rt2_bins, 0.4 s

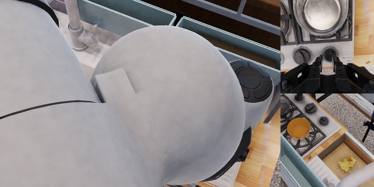R 276 -185 55, 1 1 -100, -7 -100 -1, 21. Camera -10 -157 859, 39 18 -90, 41 -91 0

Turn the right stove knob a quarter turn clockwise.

0 128 128 119 128 128 128 193
